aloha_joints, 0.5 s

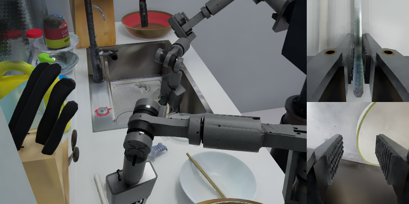R joints -36 88 50 -74 33 119 27, 433 -233 -102, 0 -41 -91, 46 -81 36, 36. L joints 0 63 -5 -37 -117 75 54, 669 310 25, 8 -27 -96, -96 -26 -1, 8. Camera 684 747 676, -15 -79 -59, -98 19 0
[0.001, 1.106, -0.080, -0.642, -2.043, 1.303, 0.934, 0.10, -0.634, 1.530, 0.869, -1.293, 0.577, 2.072, 0.464, 0.45]

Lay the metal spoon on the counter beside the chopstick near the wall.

[0.001, 1.106, -0.080, -0.642, -2.043, 1.303, 0.934, 0.25, -0.634, 1.530, 0.869, -1.293, 0.577, 2.072, 0.464, 0.47]
